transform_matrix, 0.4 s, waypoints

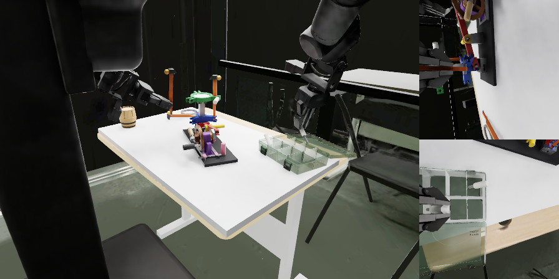R 454 -266 114, 7 28 -96, 98 -22 1, 14. L 188 108 145, 83 -16 -53, 27 95 13, 8. Camera -279 -695 402, 59 71 -40, 77 -64 0
right matrix: 0.204 0.976 0.074 0.454 0.935 -0.216 0.281 -0.266 0.290 0.012 -0.957 0.114; gripper: 0.014
left matrix: -0.484 0.265 0.834 0.188 0.252 0.955 -0.158 0.108 -0.838 0.133 -0.529 0.145; gripper: 0.008

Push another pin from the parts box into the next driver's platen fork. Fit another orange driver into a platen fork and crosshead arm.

right matrix: 0.201 0.977 0.074 0.454 0.936 -0.214 0.281 -0.266 0.290 0.013 -0.957 0.114; gripper: 0.000
left matrix: -0.529 0.032 0.848 0.206 0.050 0.999 -0.006 0.073 -0.847 0.039 -0.529 0.131; gripper: 0.000
